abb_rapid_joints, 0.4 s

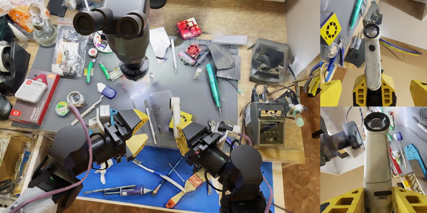R joints 13 74 21 37 -36 96, 309 -58 161, 62 75 -23, -35 0 -94, 28. L joints -19 72 23 34 31 -96, 303 33 170, 61 -76 -24, 34 -2 94, 75. Camera 128 -30 761, 37 5 -93, 12 -99 0
T_ROB_R: MoveAbsJ [13.0,73.9,20.6,36.7,-36.3,96.1], vmax, fine, tool0;
T_ROB_R: g_MoveTo 28.5;
T_ROB_L: MoveAbsJ [-19.1,72.3,22.6,33.5,30.9,-96.0], vmax, fine, tool0;
T_ROB_L: g_MoveTo 74.8;

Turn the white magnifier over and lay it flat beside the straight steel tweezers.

T_ROB_R: MoveAbsJ [13.3,72.6,19.6,38.7,-36.2,96.5], vmax, fine, tool0;
T_ROB_R: g_MoveTo 17.6;
T_ROB_L: MoveAbsJ [-19.6,72.5,22.2,35.1,29.7,-96.4], vmax, fine, tool0;
T_ROB_L: g_MoveTo 74.3;
